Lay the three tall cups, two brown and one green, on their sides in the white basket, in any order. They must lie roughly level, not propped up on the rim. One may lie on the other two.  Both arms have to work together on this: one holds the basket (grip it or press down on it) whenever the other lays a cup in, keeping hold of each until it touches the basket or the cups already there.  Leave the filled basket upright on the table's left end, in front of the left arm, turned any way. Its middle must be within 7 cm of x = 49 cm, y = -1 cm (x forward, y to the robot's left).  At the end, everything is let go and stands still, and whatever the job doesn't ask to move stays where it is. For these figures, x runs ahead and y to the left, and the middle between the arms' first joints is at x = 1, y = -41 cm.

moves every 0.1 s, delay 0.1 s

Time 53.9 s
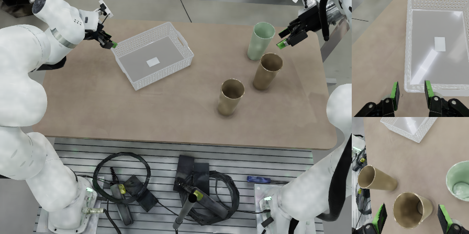C564 R594726436432573488523536590083e613653335 L440753456549583527556494417046e406648334

R550524507503478518500 L498509515500505497500
R539530506507478517500 L501508512500503499500
R517526500511479515500 L502501504
R516523497512481515500
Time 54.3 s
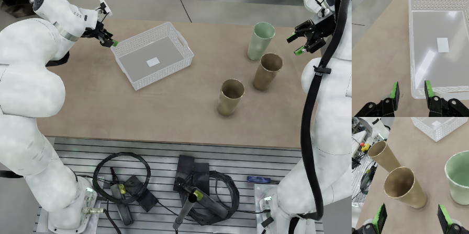C564 R610737438423557472489531594083e611665357 L440756460552582525552493415046e412650339

R511529495511484515500
R504531496511486514500
R497524497510489510500
R496519498508491508500
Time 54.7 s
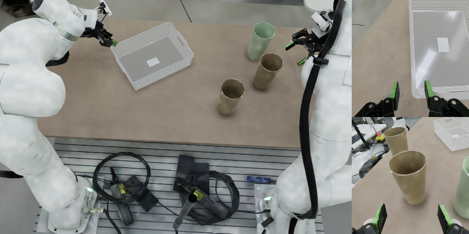C564 R613750435420545461461508592083e616675368 L440756460552582525551493415046e412650339

R497515497505494506500
R497514498503496504500
R498506499502498502500
hold
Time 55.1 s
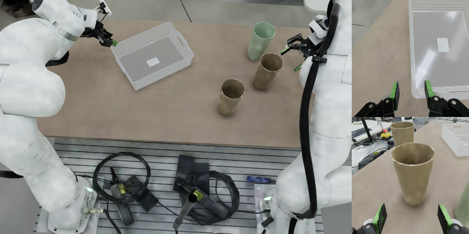C564 R612756434419542458454500589083e617678370 L440756460552582525551493414046e412650339

hold
hold
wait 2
R490506497 L504505502
R480511493 L507510504
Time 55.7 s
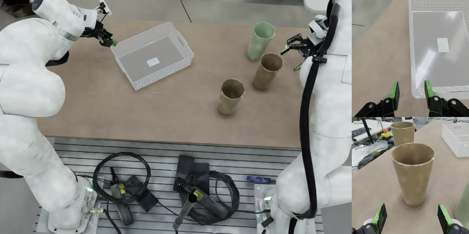C564 R611756434419542458454500589083e616677370 L440756460552582525551493414046e414650340

R468518487 L511517507
R463520484 L513519508
R465519483 L512518507
R469517484e494485486 L509516506
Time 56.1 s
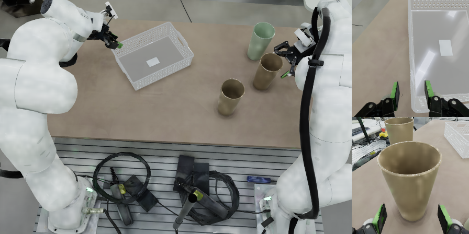C564 R597764428420542458454501589083e612673366 L445763463552582524551493414046e419652344

R478511489e499489489 L506512505
R486507492 L505509504
R495503497500501500460 L502504503500500500460
R497502499500500500460 L500502502500500500460
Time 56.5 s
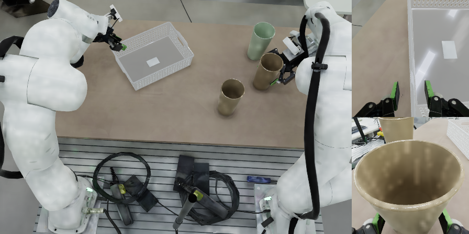C564 R590767424420542458454501589081e610669363 L447767464552582524551493414044e423654346

R499500501500500500460 L499500501500500500460
R499499501500500500460 L500501501500500500466
R500499500500500500460 L500501501500500500475
R500500500500500500460 L500501501500500500484
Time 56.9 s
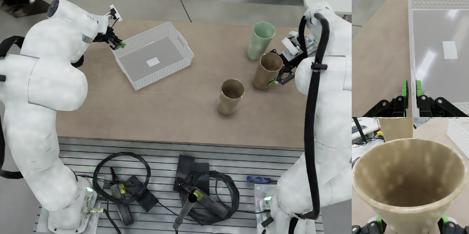C564 R590767424420542458454501589075e610669363 L447767464553582524551492414012e423654347

L499501501500500501492
L500501501500500501492
L500501501500500501492
hold
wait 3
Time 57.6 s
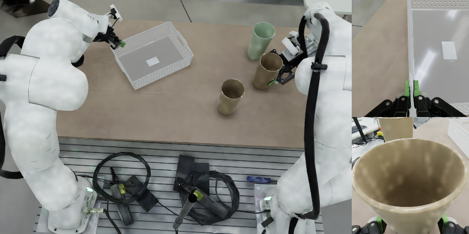C564 R590767424420542458454501589075e610669362 L447767464552582524551493414008e423654347

hold
R497491499502500500490 L502501501500502500492
R495483498504501499490 L504501503500504500492
R486473496509501496490 L508501505500507500492
R478470494513501494490 L510501506500509500492
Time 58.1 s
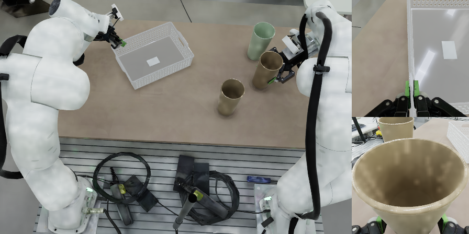C564 R588761424420546462455495589075e609663355 L449767466553582522546493412008e425656349

R464471496518500493490 L514501507500511499492
R457473500522499492490 L516501509499512499492
R449479505524497490490 L518501510499513500492
R445482509525496489490 L520501510500513500492
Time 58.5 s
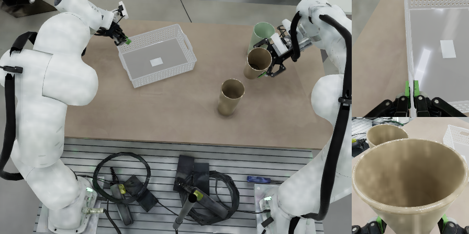C564 R570749424427565478450472582075e609652334 L455767469556582512531493405008e428660355

R443488514525494489490 L519501508500512499492
R443491517524493488490 L516501507499511499492
R443495520522492488490 L513501505499509500492
R443497521522491488490 L512501504500508500492
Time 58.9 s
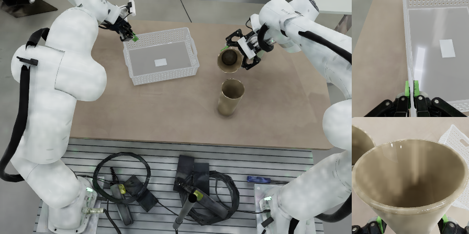C564 R545744431440580497436454562075e607648324 L462767473557582503516493401008e431665360

R444499523521489488490 L509501502500506500492
R444501525520488487490 L506501501499504499492
R444503527519487486490 L502501500
R444505528519487486490
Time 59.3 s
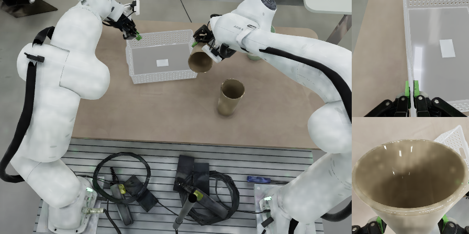C564 R520744440455588514418453532075e597651328 L465767473558582500510493401008e432667363

R445507526517486485490
R447508526516485485490
R453509524513485486490e471521527
R457510521511487488490e474522525
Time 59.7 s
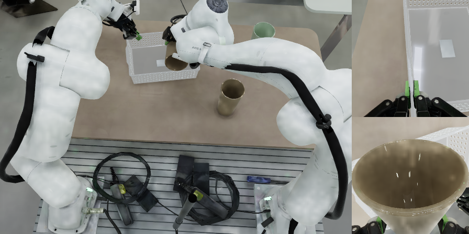C564 R497749449469591527405468500075e583658337 L465767473558582500510493401008e432667363

R467511516508490490490
R469510511506492493490
R478507506503496496490
R487505506502499498490
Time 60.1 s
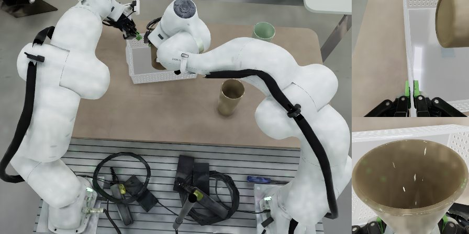C564 R484754453475592532403479486075e575665343 L465767473558582500510493401008e432667363

R496501503
R498499501
R500498501
hold
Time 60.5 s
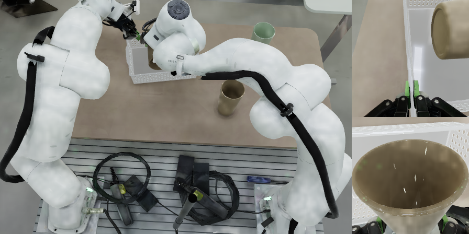C564 R483754454476591533403480485075e573667345 L465767473558582500510493401008e432667363

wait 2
R499508501500499501490
R498516502500498500490
R492527502500497501490
R486530502499496501490
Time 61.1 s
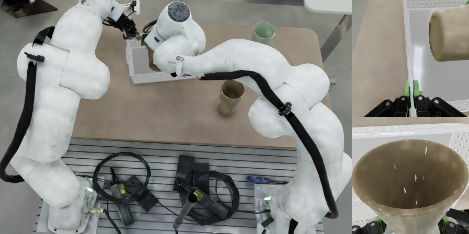C564 R482760454476592532403480483075e571669346 L465767473558582500510493401008e432667363

R481530501499497501490
R480528502
R481523500
R484519499
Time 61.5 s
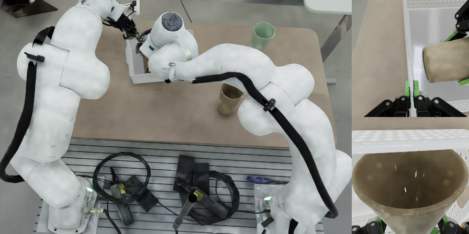C564 R475771454474592531404480481075e567675350 L465767473558582500510493401008e432667363

R492512501e498509508
R497509502e501506507
R500506501
R500506501
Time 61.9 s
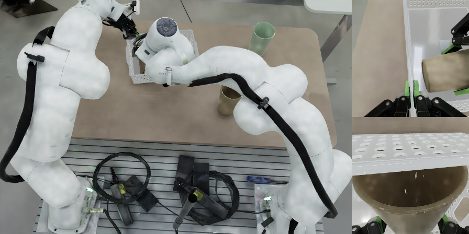C564 R472775453474592531404479481075e565678352 L465767473558582500510493401008e432667363

R500506500
R500506500
R500506500
R500506500
R500506500
R500506500
R500504500500500500514
R500503500500500500508
R500501500500500500508
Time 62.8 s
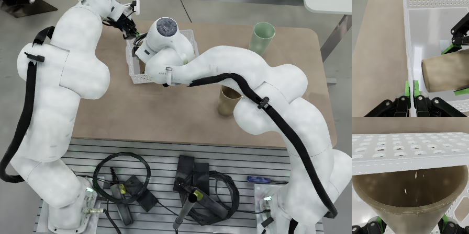C564 R472775453474592531404479481080e565678352 L465767473558582500510493401008e432667363

R500498500
R503488499499501501500
R506482496498502501500
R515474491495506504500
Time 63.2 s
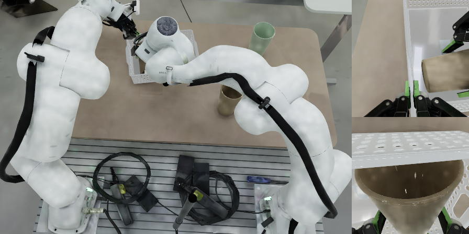C564 R473771453474592531404479483083e568675351 L465767473558582500510493401008e432667363

R520472487493509507500
R534470484490512510500
R542471483486514512500
R553475484483514514500
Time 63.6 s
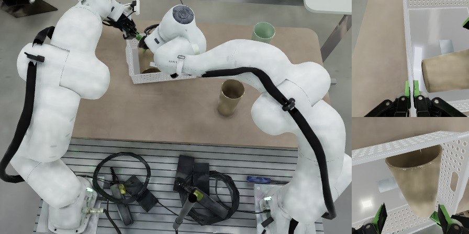C564 R486759448467592522407465505083e578665345 L465767473558582500510493401008e432667363

R556478485482513514500
R559485486481512514500
R558488486480512513500
R559493486479511512500
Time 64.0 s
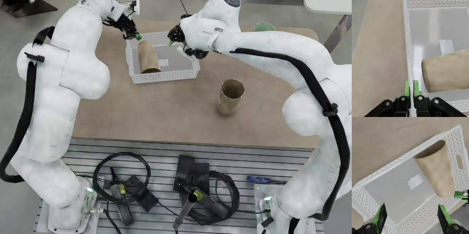C564 R511751443452588505419454536083e593656340 L465767473558582500510493401008e432667363

R560496486479509512500
R558498484478508511500
R558500483478507510500
R556503479477506509500
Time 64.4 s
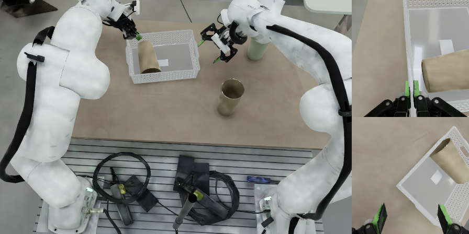C564 R538750437439578484432460562083e602654339 L465767473558582500510493401008e432667363

R555504477476506509500
R552506472475505509500
R549507468475504508500e521508516
R538506465478502506500e519506512
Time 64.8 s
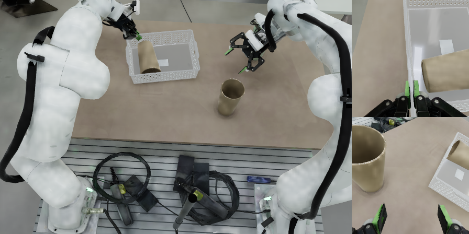C564 R561752425429559463442480579083e609655343 L465767473558582500510493401008e432667363

R531506463480500505500
R518505466484500503500
R512505471488500503500
R506503479493500502500
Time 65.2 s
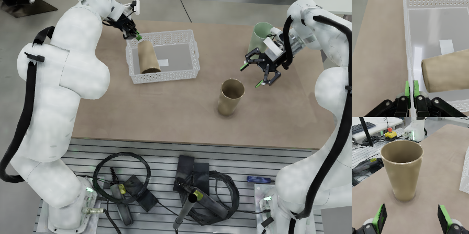C564 R571755412426546451443496582083e614656346 L465767473558582500510493401008e432667363

R503501484496500501500
R501500493
R500500497
hold
